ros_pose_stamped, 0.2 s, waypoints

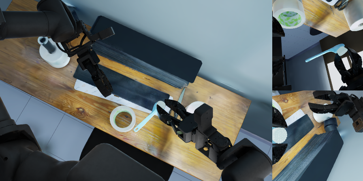R 310 -27 242, 28 80 -54, 84 -47 -27, 31. L 272 174 228, -50 -79 -35, -39 -15 91, 39. Camera 161 6 1133, 17 9 -98, 44 -90 0
right_pose: {position: {x: 0.3102, y: -0.0271, z: 0.2417}, orientation: {x: -0.786, y: -0.388, z: -0.343, w: 0.338}}
right_gripper: {position: 0.0309}
left_pose: {position: {x: 0.2717, y: 0.1744, z: 0.2277}, orientation: {x: 0.755, y: -0.325, z: -0.086, w: 0.563}}
left_gripper: {position: 0.0386}

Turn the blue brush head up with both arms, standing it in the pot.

right_pose: {position: {x: 0.3100, y: -0.0269, z: 0.2418}, orientation: {x: -0.786, y: -0.388, z: -0.343, w: 0.338}}
right_gripper: {position: 0.0005}
left_pose: {position: {x: 0.2628, y: 0.1405, z: 0.2236}, orientation: {x: 0.744, y: -0.265, z: -0.105, w: 0.604}}
left_gripper: {position: 0.0370}
